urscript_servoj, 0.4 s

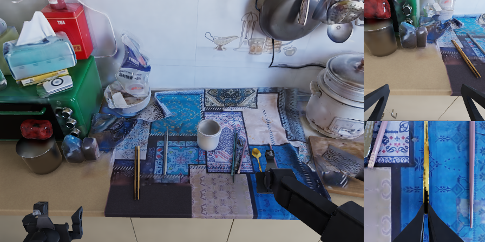R joints -52 46 72 -84 -75 -36 50, 525 -312 21, 41 0 -91, 0 -100 0, 5. L joints -14 -17 16 123 24 -4 -44, 369 322 126, 94 -1 -35, 0 -100 2, 99. Camera -2 -21 872, 70 1 -71, 1 -100 1
servoj([-0.9079, 0.8089, 1.2548, -1.4701, -1.3053, -0.6208, 0.8751]) # right
rq_move(243) # right
servoj([-0.2397, -0.2912, 0.2875, 2.1494, 0.4167, -0.0614, -0.7598]) # left
rq_move(1) # left

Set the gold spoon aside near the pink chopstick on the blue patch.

servoj([-0.9069, 0.8083, 1.2528, -1.4611, -1.3060, -0.6161, 0.8677]) # right
rq_move(255) # right
rq_move(2) # left
